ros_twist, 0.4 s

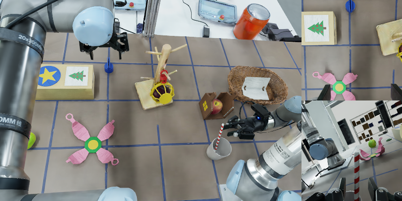R 322 -278 136, -20 98 -1, 90 18 -40, 38. L 494 232 386, 5 -5 -100, 2 -100 5, 88. Camera 1 199 954, 49 -16 -86, -8 -99 14

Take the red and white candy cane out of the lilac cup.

right_twist: {linear: {x: -0.007, y: 0.036, z: -0.001}, angular: {x: 0.00, y: 0.00, z: 0.01}}
right_gripper: {position: 0.028}
left_twist: {linear: {x: 0.000, y: 0.000, z: 0.000}, angular: {x: 0.00, y: 0.00, z: 0.00}}
left_gripper: {position: 0.088}
